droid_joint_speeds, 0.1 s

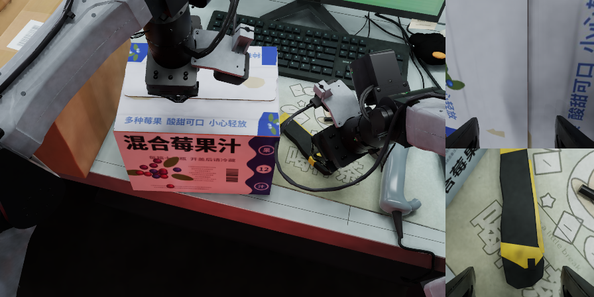R joints 10 84 46 -27 -9 -16, 315 -224 67, 39 23 -89, 49 -87 -1, 63. L joints -43 124 141 -94 -9 54, 337 27 238, 27 -3 -96, -96 11 -27, 56. Camera -121 -6 751, 54 -3 -84, -6 -100 0

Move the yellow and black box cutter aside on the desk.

[0.08, 0.11, 0.11, -0.01, 0.07, 0.10, 0.36, 0.00, 0.00, 0.00, 0.00, 0.00, 0.00, 0.45]
